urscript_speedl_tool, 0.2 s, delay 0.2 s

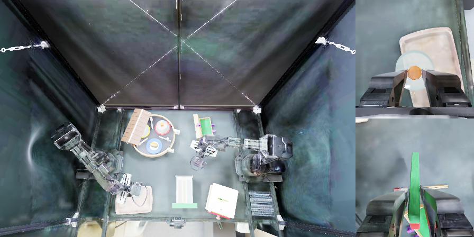R 142 1085 267, 0 100 -8, -91 4 41, 14. L -260 1125 66, 33 94 -6, -15 -1 -99, 21. Camera 1245, 0 91 42, 100 0 0

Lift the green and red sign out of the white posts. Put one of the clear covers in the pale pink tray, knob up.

speedl(in_tool([0.040, -0.111, 0.041, -0.05, -0.73, 0.08]), a=5) # right
rq_move(255) # right
speedl(in_tool([-0.025, 0.062, 0.043, -0.03, 0.00, 0.02]), a=5) # left
rq_move(221) # left
